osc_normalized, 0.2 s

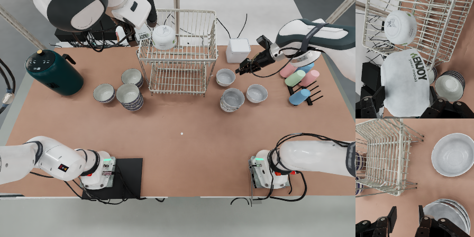R 483 -335 274, 9 57 -82, 11 -82 -56, 39. L 439 194 568, 50 11 -86, -83 -21 -51, 73. Camera -55 18 936, 36 1 -93, -1 -100 -2

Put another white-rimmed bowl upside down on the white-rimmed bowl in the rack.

[0.111, -0.079, -0.109, -0.100, 0.028, -0.017, 0.11, 0.128, -0.067, -0.034, 0.017, -0.097, -0.103, 0.25]
